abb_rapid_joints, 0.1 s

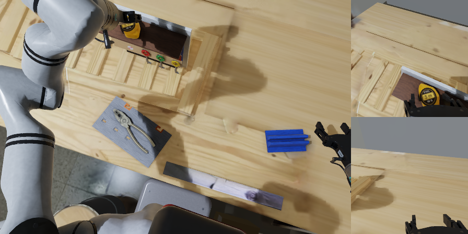R joints 10 112 -47 -116 -131 -89 149, 422 -333 159, 79 19 -58, 26 -96 4, 64. L joints -65 -78 76 86 143 122 -228, 478 296 287, 51 15 -85, 38 -92 6, 64. Camera 173 51 794, 21 7 -97, 32 -95 0
T_ROB_R: MoveAbsJ [9.8,112.4,-46.8,-115.5,-130.7,-89.5,148.7], vmax, fine, tool0;
T_ROB_R: g_MoveTo 64.2;
T_ROB_L: MoveAbsJ [-65.4,-78.0,76.4,86.4,142.8,121.7,-228.0], vmax, fine, tool0;
T_ROB_L: g_MoveTo 64.2;

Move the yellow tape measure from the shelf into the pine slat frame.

T_ROB_L: MoveAbsJ [-68.3,-77.9,81.3,83.8,142.0,121.5,-232.9], vmax, fine, tool0;
